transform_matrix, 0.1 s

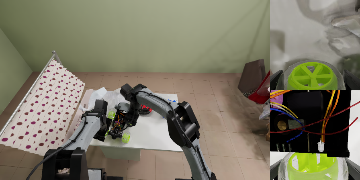R 311 95 63, -7 17 -98, 95 -29 -12, 71. L 247 248 57, 22 9 -97, 94 -28 18, 71. Camera -84 54 788, 65 3 -76, 3 -100 -1
right matrix: 0.304 0.950 -0.074 0.311 0.943 -0.289 0.166 0.095 0.137 -0.121 -0.983 0.063; gripper: 0.071
left matrix: 0.258 0.941 0.219 0.247 0.954 -0.284 0.094 0.248 0.151 0.184 -0.971 0.057; gripper: 0.071

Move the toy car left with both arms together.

right matrix: 0.294 0.948 -0.120 0.306 0.947 -0.271 0.171 0.101 0.130 -0.164 -0.978 0.034; gripper: 0.030
left matrix: 0.250 0.952 0.176 0.241 0.957 -0.270 0.103 0.251 0.145 0.143 -0.979 0.038; gripper: 0.030
